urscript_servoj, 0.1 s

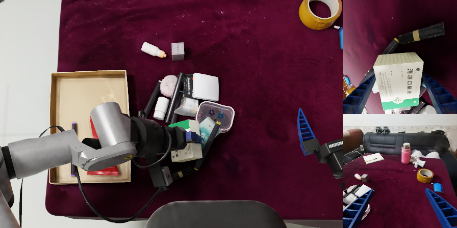R joints 28 -8 -31 -131 98 -50 33, 343 -322 246, 94 24 -26, 25 -97 -1, 102. L joints -51 45 -75 -101 -115 -39 21, 305 -18 47, 5 -55 -83, -7 83 -55, 88. Camera 127 18 1151, 23 -1 -97, -2 -100 0
servoj([0.4872, -0.1382, -0.5472, -2.2951, 1.7039, -0.8667, 0.5813]) # right
rq_move(0) # right
servoj([-0.8971, 0.7871, -1.3020, -1.7608, -2.0157, -0.6890, 0.3629]) # left
rq_move(36) # left

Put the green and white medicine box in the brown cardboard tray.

servoj([-0.8989, 0.7844, -1.3027, -1.7654, -2.0296, -0.7006, 0.3478]) # left
rq_move(140) # left
